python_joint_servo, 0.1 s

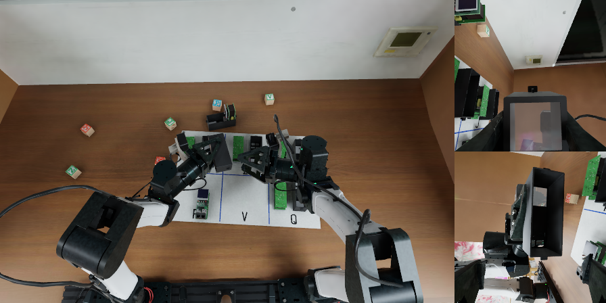R joints 6 83 37 24 -68 60, 311 -60 199, 24 96 -14, 10 -17 -98, 86. L joints -24 102 31 70 23 -86, 378 14 180, 69 -73 -1, -2 -4 100, 40. Camera -6 -3 899, 45 -2 -89, -3 -100 0
right.servo_j([0.097, 1.454, 0.637, 0.421, -1.191, 1.051])
right.gripper.move(0.086)
left.servo_j([-0.416, 1.786, 0.544, 1.223, 0.397, -1.497])
left.gripper.move(0.040)

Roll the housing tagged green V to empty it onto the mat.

right.servo_j([0.141, 1.542, 0.607, 0.639, -1.155, 1.232])
right.gripper.move(0.094)
left.servo_j([-0.417, 1.793, 0.551, 1.242, 0.361, -1.550])
left.gripper.move(0.026)
